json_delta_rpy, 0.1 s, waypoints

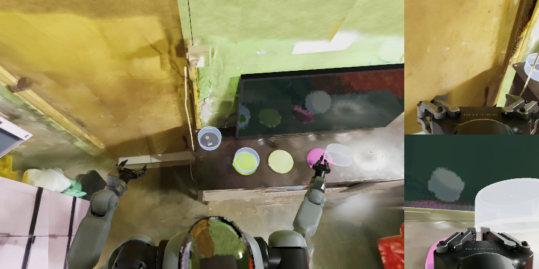R 488 -695 63, 87 -48 -12, -44 -86 24, 9. L 421 346 233, 78 -20 -60, -26 -97 0, 102. Camera 35 16 1336, 43 0 -90, -3 -100 -1

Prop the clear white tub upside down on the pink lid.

{"right": {"position": {"x": 0.6, "y": -11.2, "z": -21.8}, "rotation": {"roll": 11.6, "pitch": -7.4, "yaw": -3.3}, "grip": 0.00}}
